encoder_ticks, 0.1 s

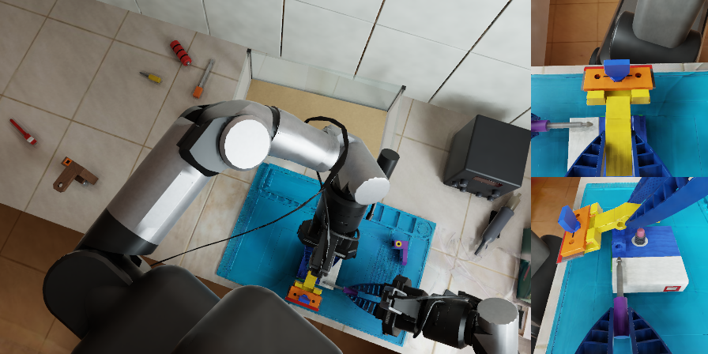R joints -67 -68 98 -84 -162 57 143, 268 -124 36, -29 79 -54, 94 34 -1, 12. L joints -105 27 -113 -72 153 67 -148, 254 -22 71, -57 -19 -80, -33 94 1, 21. Camera 127 12 1055, 21 17 -96, 64 -77 0
1284,1275,3160,1095,209,2698,3679,12,858,2360,760,1223,3789,2813,364,21

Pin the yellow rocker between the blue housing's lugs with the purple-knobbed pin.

1284,1275,3158,1094,209,2700,3679,0,862,2358,759,1223,3788,2809,365,0
